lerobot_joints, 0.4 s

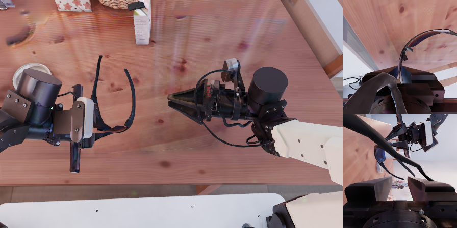R joints 16 84 24 51 -65 80, 250 -64 188, 14 98 -11, 2 11 99, 29. L joints -32 71 41 -26 28 56, 211 76 126, 14 -69 -71, 98 -2 22, 7. Camera -2 -2 725, 38 -10 -92, -5 -100 8
{"right_j1.pos": 16.3, "right_j2.pos": 83.8, "right_j3.pos": 23.7, "right_j4.pos": 51.0, "right_j5.pos": -65.1, "right_j6.pos": 79.7, "right_grip.pos": 33, "left_j1.pos": -32.1, "left_j2.pos": 70.8, "left_j3.pos": 41.0, "left_j4.pos": -25.6, "left_j5.pos": 28.3, "left_j6.pos": 56.1, "left_grip.pos": 8}

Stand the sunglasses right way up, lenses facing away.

{"right_j1.pos": 16.8, "right_j2.pos": 85.1, "right_j3.pos": 24.9, "right_j4.pos": 50.0, "right_j5.pos": -67.2, "right_j6.pos": 78.7, "right_grip.pos": 34, "left_j1.pos": -30.4, "left_j2.pos": 68.1, "left_j3.pos": 33.6, "left_j4.pos": -7.0, "left_j5.pos": 39.3, "left_j6.pos": 63.3, "left_grip.pos": 0}
